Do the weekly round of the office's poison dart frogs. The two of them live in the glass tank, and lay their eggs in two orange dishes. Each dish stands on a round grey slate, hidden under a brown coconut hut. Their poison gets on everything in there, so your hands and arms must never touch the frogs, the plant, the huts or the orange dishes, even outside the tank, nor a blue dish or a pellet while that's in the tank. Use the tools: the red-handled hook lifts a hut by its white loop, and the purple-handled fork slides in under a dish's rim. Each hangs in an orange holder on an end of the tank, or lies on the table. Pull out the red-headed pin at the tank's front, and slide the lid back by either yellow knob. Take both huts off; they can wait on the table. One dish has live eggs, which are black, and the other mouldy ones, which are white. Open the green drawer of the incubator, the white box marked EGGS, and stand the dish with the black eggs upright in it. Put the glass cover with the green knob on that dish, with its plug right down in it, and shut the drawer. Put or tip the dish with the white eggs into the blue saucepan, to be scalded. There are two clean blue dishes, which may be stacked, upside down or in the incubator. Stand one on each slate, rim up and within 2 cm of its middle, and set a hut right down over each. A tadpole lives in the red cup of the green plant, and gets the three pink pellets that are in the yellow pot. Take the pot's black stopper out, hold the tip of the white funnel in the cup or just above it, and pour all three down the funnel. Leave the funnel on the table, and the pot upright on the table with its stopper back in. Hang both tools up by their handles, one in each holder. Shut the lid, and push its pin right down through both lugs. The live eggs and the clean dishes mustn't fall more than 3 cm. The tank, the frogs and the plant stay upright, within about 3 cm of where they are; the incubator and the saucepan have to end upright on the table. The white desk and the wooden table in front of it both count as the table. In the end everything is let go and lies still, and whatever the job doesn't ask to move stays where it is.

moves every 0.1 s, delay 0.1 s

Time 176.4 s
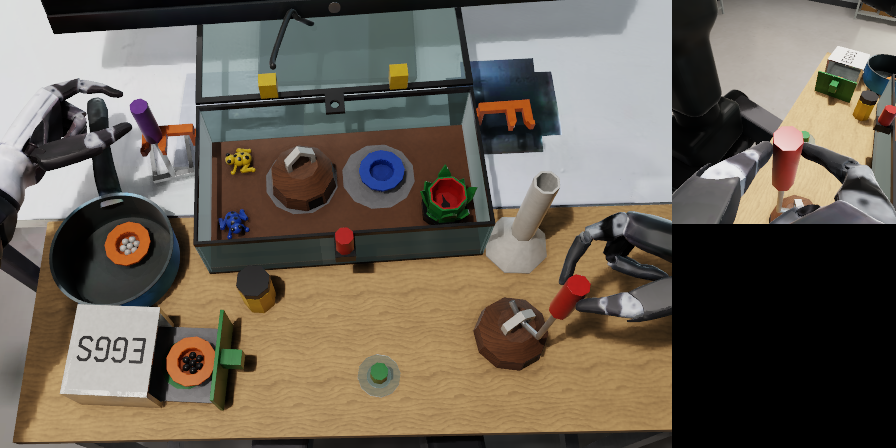C567 R552662300418542462456496590020e627647239 L435675360594512532468501595039e395659261

R500480500
R500491500
R500497500
R500498500
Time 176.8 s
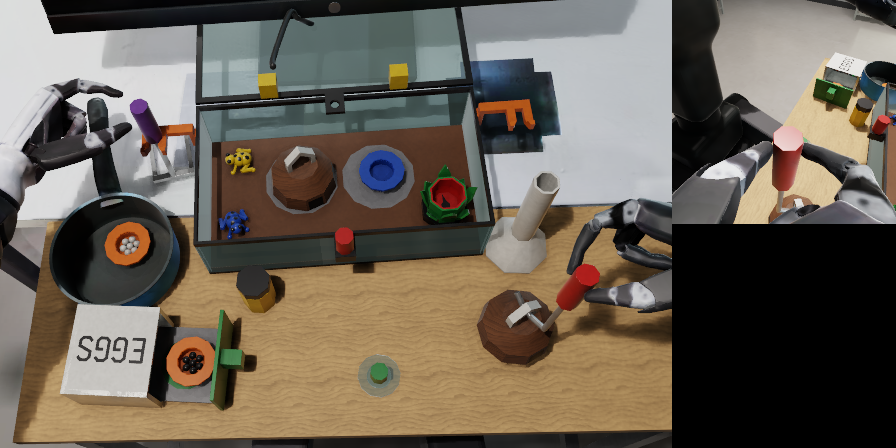C567 R552657300417542462456495590020e628645240 L435675360594512532468501595039e395659261

R500498500
R499498500
R500498500
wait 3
R500485499
R500471499
R500458500
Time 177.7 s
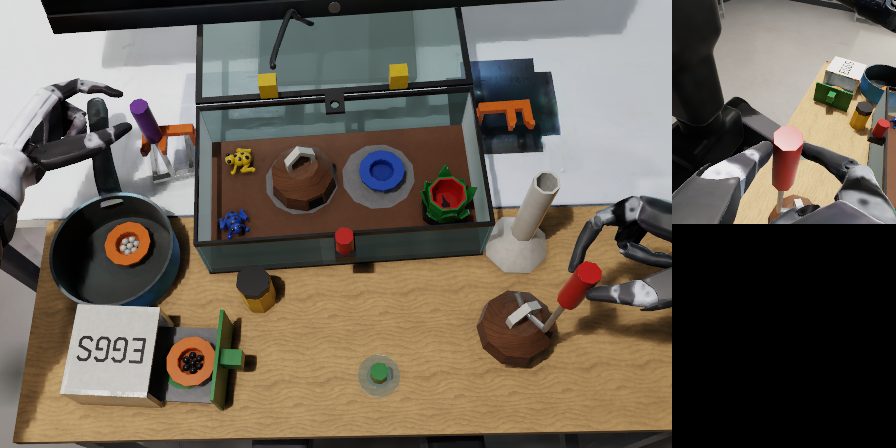C567 R552654300417541462456496590020e628643240 L435675360594512532468501595039e395659261

R500453501
R499450503
R499449505503501499490
R491459514503502499490
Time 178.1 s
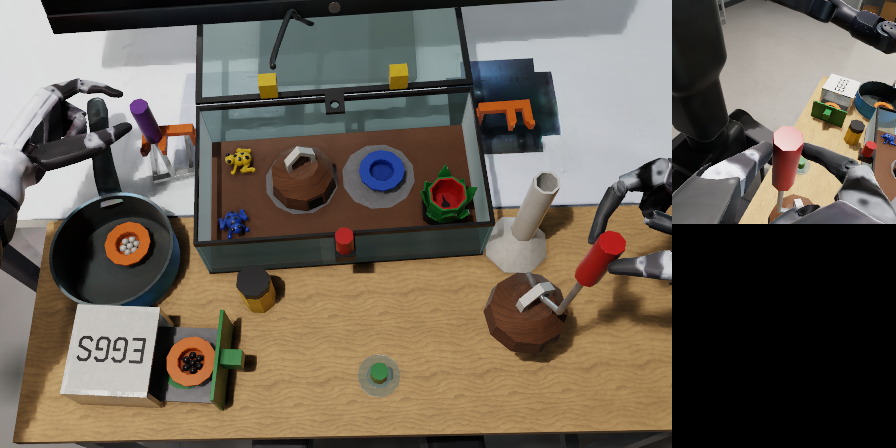C567 R551637300417540461457497590020e628635243 L435675360594512532468501595039e395659261

R483471522503501499490
R482481520
R479489522502500501490e488489525
R477495527e486488526
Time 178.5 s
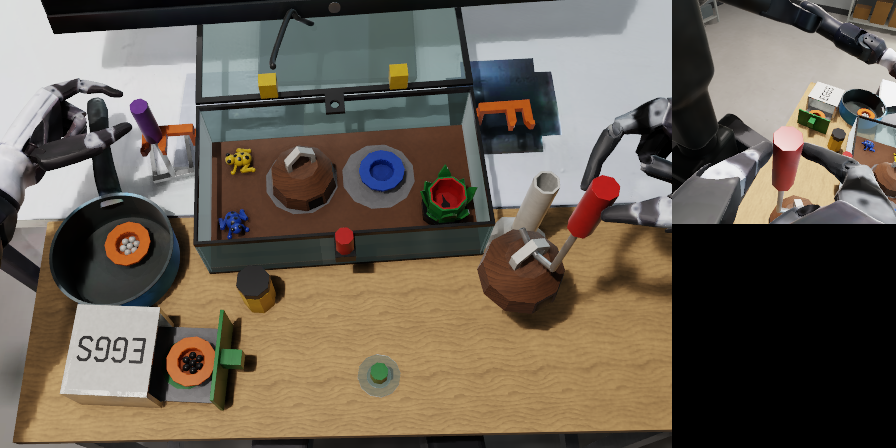C567 R547628307417542464458496591020e625631250 L435675360594512532468501595039e395659261

R479496525502501500490
R477494525
R475496528502501500490
R477498526e482492525
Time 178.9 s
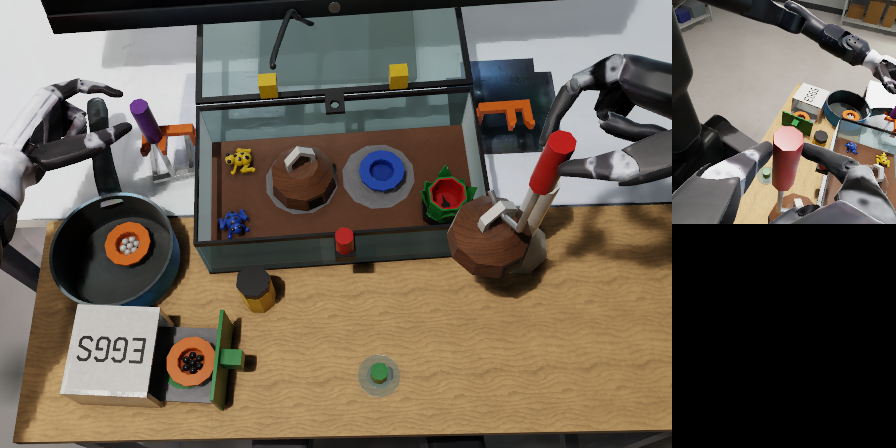C567 R539627319416543466460495592020e619628261 L435675360594512532468501595039e395659261

R475498525501501500490e481490524
R475497528
R478495525
R475497524501500500490
